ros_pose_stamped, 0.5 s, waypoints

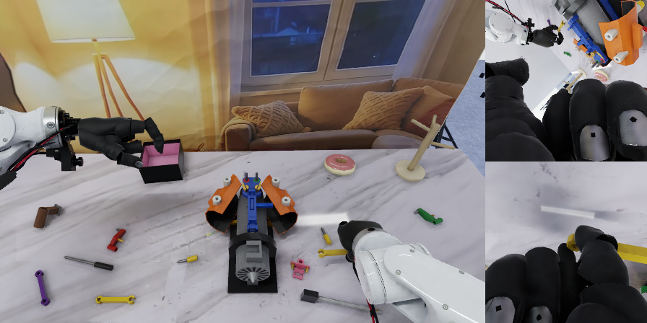R 424 -265 77, -1 0 -100, -87 50 1, 13, tips -50 -117 189, -40 -138 195, -50 -116 104, -25 -109 113, -14 -106 108. L 486 179 328, -47 -81 -36, 88 -43 -20, 42, tips -27 111 211, -14 155 213, -23 116 122, -2 109 119, 11 106 111. Camera 88 -19 703, 71 2 -70, 1 -100 -2
right_pose: {position: {x: 0.4243, y: -0.2649, z: 0.0767}, orientation: {x: 0.500, y: -0.866, z: -0.003, w: 0.006}}
right_gripper: {position: 0.0134}
right_thumb: {thumb_x: -0.0504, thumb_y: -0.1170, thumb_z: 0.1886}
right_index: {index_x: -0.0397, index_y: -0.1380, index_z: 0.1948}
right_middle: {middle_x: -0.0498, middle_y: -0.1158, middle_z: 0.1037}
right_ring: {ring_x: -0.0254, ring_y: -0.1087, ring_z: 0.1129}
right_little: {little_x: -0.0140, little_y: -0.1064, little_z: 0.1075}
left_pose: {position: {x: 0.4860, y: 0.1795, z: 0.3282}, orientation: {x: 0.666, y: 0.484, z: -0.520, w: 0.229}}
left_gripper: {position: 0.0420}
left_thumb: {thumb_x: -0.0273, thumb_y: 0.1114, thumb_z: 0.2109}
left_index: {index_x: -0.0136, index_y: 0.1549, index_z: 0.2132}
left_middle: {middle_x: -0.0233, middle_y: 0.1162, middle_z: 0.1216}
left_ring: {ring_x: -0.0024, ring_y: 0.1093, ring_z: 0.1191}
left_little: {little_x: 0.0113, little_y: 0.1059, little_z: 0.1113}

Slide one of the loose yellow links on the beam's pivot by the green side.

right_pose: {position: {x: 0.4834, y: -0.2127, z: 0.1515}, orientation: {x: 0.644, y: -0.765, z: -0.002, w: -0.001}}
right_gripper: {position: 0.0000}
right_thumb: {thumb_x: -0.0505, thumb_y: -0.1170, thumb_z: 0.1886}
right_index: {index_x: -0.0397, index_y: -0.1382, index_z: 0.1949}
right_ring: {ring_x: -0.0254, ring_y: -0.1087, ring_z: 0.1128}
left_pose: {position: {x: 0.4860, y: 0.1794, z: 0.3283}, orientation: {x: 0.666, y: 0.484, z: -0.520, w: 0.228}}
left_gripper: {position: 0.0447}
left_thumb: {thumb_x: -0.0266, thumb_y: 0.1120, thumb_z: 0.2107}
